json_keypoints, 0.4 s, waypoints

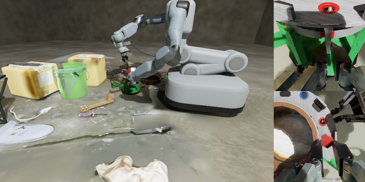R 410 22 266, -26 3 -97, 1 100 3, 15. L 369 29 133, 29 -83 -47, -94 -34 0, 7. Camera 43 1275 603, 20 -89 -40, -98 -22 0
{"right": {"points": [440.6, 18.7, 381.4, 409.4, 4.7, 265.0, 409.9, 40.1, 266.1]}, "left": {"points": [334.0, 128.2, 189.8, 356.4, 24.0, 133.0, 382.2, 33.2, 132.9]}}

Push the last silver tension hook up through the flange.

{"right": {"points": [440.7, 18.7, 381.6, 409.6, 12.5, 265.5, 409.9, 32.5, 266.0]}, "left": {"points": [334.6, 130.0, 197.4, 360.6, 27.1, 140.6, 379.5, 33.9, 140.4]}}
